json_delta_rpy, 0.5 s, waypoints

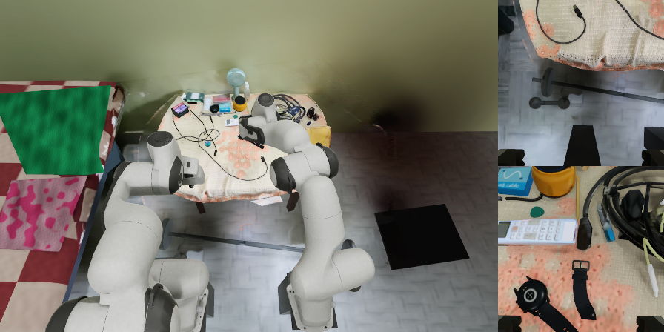R 773 -74 116, 32 7 -95, 15 -99 -3, 78. L 327 249 311, -2 1 -100, 1 -100 -1, 78. Camera -140 23 1216, 52 -4 -86, -4 -100 2

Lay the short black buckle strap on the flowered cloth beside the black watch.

{"right": {"position": {"x": 1.1, "y": 0.3, "z": -1.5}}}
